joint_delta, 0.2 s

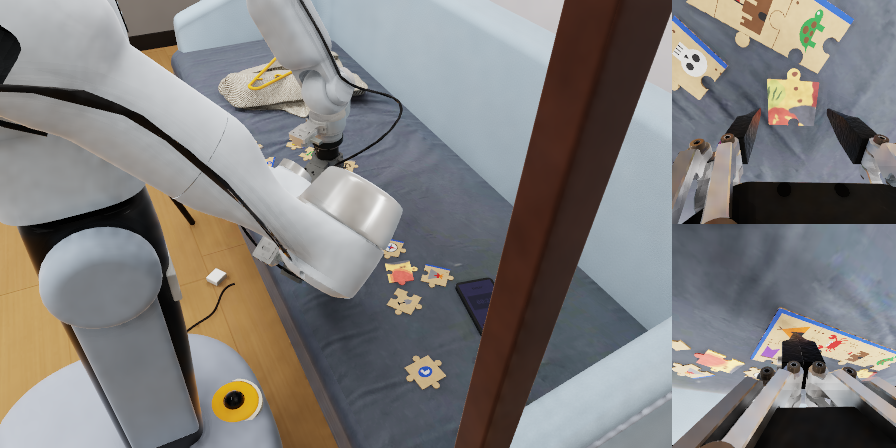R joints -14 75 -77 80 -83 12 -49, 393 77 18, 42 21 -88, -46 89 -1, 0. L joints -20 -69 122 -65 -2 -14 24, 462 257 24, 1 0 -100, -47 88 -1, 66. Camera 81 -682 823, 30 70 -64, 92 -40 -1

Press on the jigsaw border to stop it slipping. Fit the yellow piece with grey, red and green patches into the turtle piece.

R498504499493498499506500 L513494499516500496497499
